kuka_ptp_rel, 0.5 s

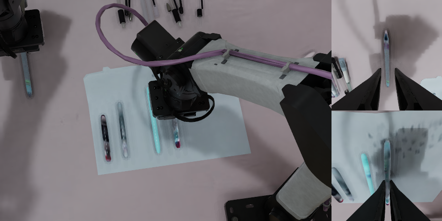R joints 36 102 53 -42 0 36, 223 -145 25, -1 -1 -100, 2 -100 1, 7. L joints -26 125 89 -53 0 -30, 369 132 37, 3 -1 -100, 7 -100 1, 27. Camera -1 2 851, 26 -15 -95, -14 -98 12

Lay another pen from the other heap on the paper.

R: PTP_REL {A1 0.18, A2 0.01, A3 -0.02, A4 0.02, A5 0.00, A6 0.15}
R: GRIP(0.0)
L: PTP_REL {A1 -0.22, A2 0.23, A3 0.26, A4 -0.39, A5 -0.24, A6 -0.33}
L: GRIP(26.9)
